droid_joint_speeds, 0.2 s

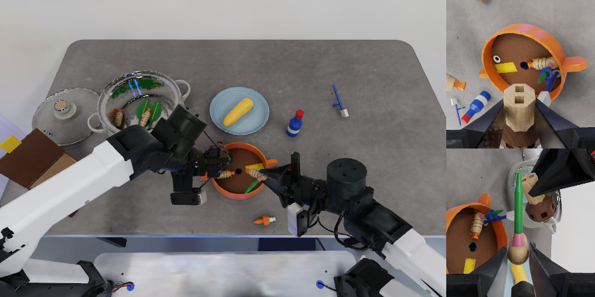R joints 32 48 29 -6 -23 -83, 225 -92 184, 49 76 -42, 49 15 86, 19. L joints -45 86 75 -48 8 140, 252 23 177, 23 -46 -86, 18 89 -43, 26. Camera -3 3 739, 47 0 -88, -2 -100 0

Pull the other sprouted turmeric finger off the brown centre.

[-0.18, 0.53, 0.13, 0.34, -0.61, 0.40, 1.00, 0.12, -0.32, -0.22, 0.03, -0.09, -0.60, 1.00]
